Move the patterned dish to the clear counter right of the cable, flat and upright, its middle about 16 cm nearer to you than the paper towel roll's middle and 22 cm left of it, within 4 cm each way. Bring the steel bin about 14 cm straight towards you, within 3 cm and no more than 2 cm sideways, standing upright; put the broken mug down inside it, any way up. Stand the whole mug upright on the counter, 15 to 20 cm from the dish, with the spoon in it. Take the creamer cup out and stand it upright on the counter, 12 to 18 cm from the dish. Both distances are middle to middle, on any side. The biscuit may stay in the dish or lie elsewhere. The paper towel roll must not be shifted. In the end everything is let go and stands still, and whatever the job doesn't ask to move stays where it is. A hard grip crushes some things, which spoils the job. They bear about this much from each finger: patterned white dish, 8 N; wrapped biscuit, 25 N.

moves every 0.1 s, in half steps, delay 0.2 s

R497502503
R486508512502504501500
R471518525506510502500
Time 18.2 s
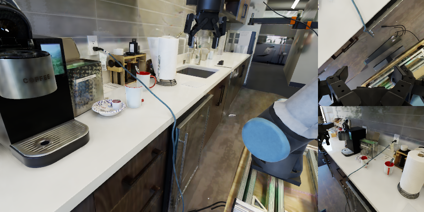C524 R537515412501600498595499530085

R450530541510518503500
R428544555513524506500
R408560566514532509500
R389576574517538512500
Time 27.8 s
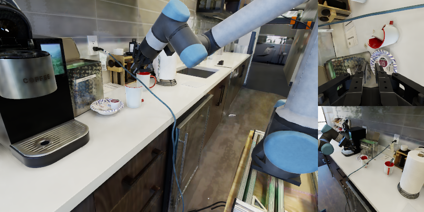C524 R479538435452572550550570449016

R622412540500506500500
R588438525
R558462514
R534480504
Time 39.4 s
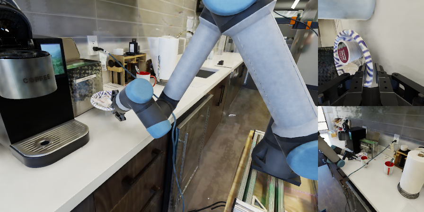C524 R453583424454557568533582454016

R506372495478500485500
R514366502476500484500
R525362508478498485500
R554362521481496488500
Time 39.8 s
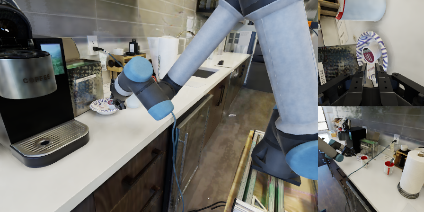C524 R453569423457564563537577447016

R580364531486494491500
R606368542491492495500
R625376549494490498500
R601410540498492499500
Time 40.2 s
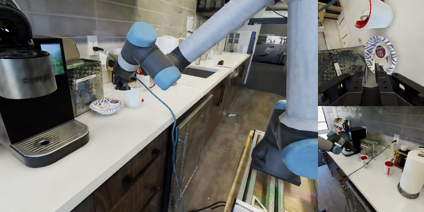C524 R460553425459571557542570443016

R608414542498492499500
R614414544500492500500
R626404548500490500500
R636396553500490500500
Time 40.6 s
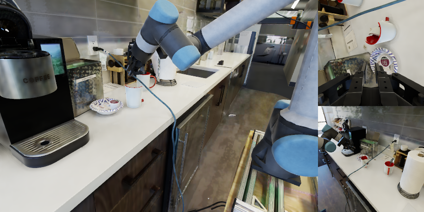C524 R474541430457572555544570443016

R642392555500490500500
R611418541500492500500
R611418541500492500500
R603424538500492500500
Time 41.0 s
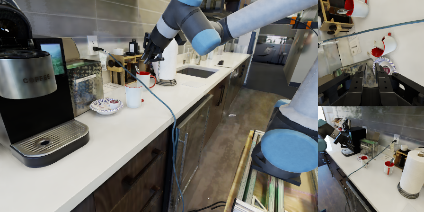C524 R490528437455572553547570445016

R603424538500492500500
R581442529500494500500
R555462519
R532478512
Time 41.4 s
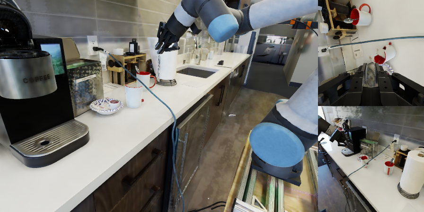C524 R502519441453572552548570447016

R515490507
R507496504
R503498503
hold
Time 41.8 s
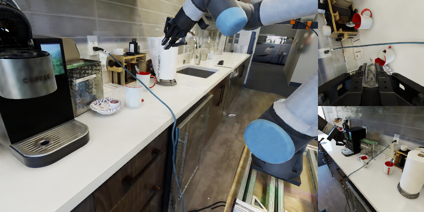C524 R505516442453572551549570447016

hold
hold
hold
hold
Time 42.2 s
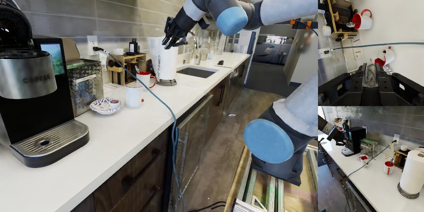C524 R506516443453572551549570447016

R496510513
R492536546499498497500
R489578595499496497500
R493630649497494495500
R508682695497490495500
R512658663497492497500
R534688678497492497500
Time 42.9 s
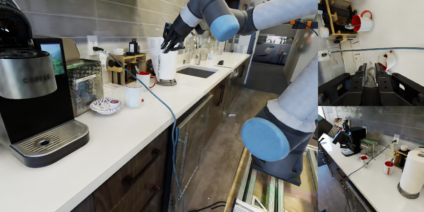C524 R504526455453573550551569448016

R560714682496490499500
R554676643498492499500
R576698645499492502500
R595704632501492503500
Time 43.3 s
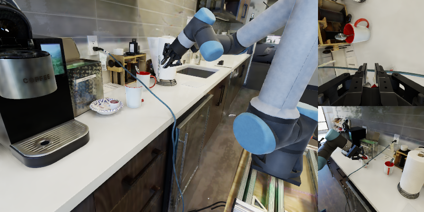C524 R508549478452574547553568449016

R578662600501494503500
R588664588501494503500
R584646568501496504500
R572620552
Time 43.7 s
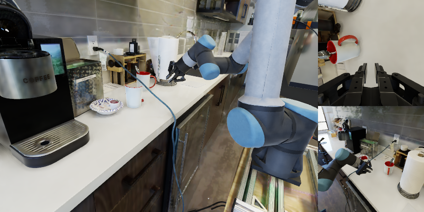C524 R518570493450573546554568451016

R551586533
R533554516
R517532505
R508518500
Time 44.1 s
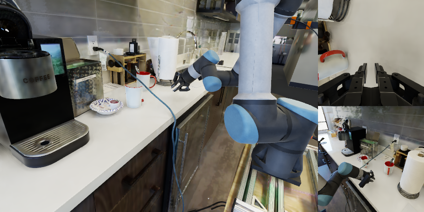C524 R526583499448572546554569452016

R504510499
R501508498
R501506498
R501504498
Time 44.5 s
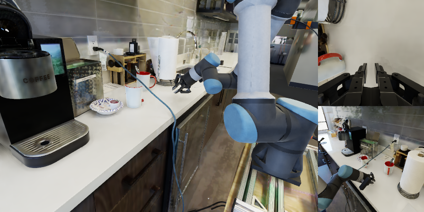C524 R527584499448572546554569452016

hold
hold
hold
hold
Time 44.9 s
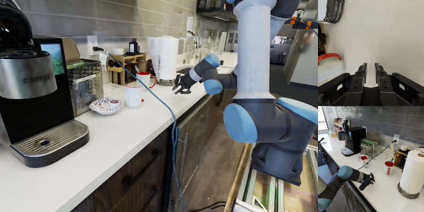C524 R527585499448572546554569452016

R480470496496504499540
R461440490493510496540
R426414483483520493540
R395396475478528491540
R371386470473534487532
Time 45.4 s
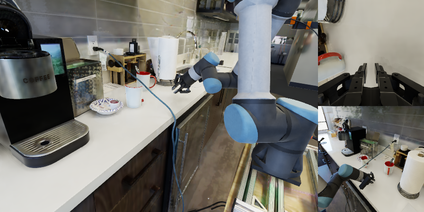C524 R524582498450574545553568449030

R393408475478528491518
R386404471476530488506
R380402469476532488506
R366392467473536487500
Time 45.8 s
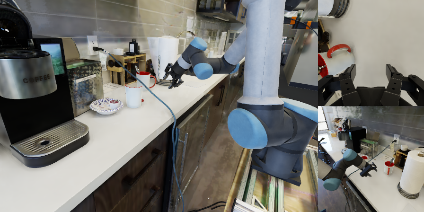C524 R511571495459581542548559435062

R393412473478530491500
R386406469476532490500
R380402467474534490500
R366392465473536487500
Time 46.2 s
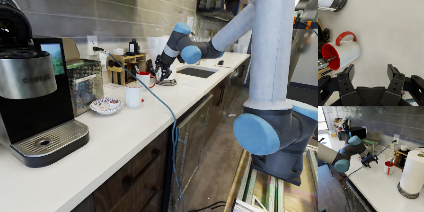C524 R497561492468587538541549423062

R392414470478530489500
R386410469476530488500
R380408467474532488500
R367398463470536489500
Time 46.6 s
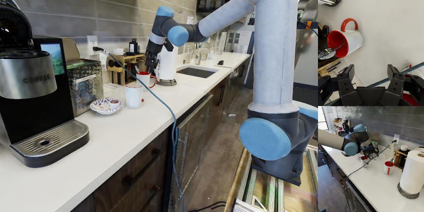C524 R483550488477592532532538413062

R367398463470536489500
R371402464472536489500
R406428471480526492500
R438452478487516494500
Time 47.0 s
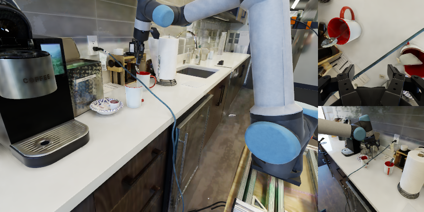C524 R468538485486596523520525405062

R464472487493510496500
R482484492
R491490495
R495494496
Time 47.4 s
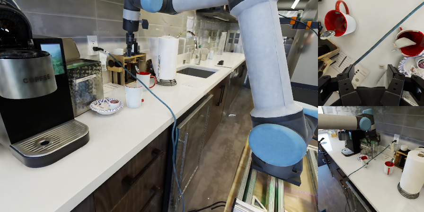C524 R461533482490598518514520403062

R497496497
hold
hold
hold
